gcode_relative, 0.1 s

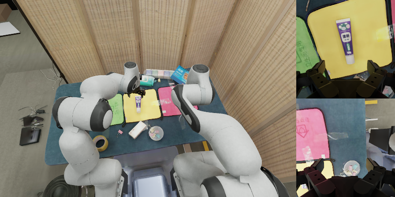R 332 -253 306, -1 1 -100, -100 1 1, 85. L 529 59 156, -1 -1 -100, -18 -98 1, 85. Camera -138 -8 1153, 54 -2 -84, -6 -100 -2

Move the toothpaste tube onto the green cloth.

T2 G91 G1 X1.6 Y-1.4 Z-4.1 A0.1 B-0.2 C1.1 S85.0
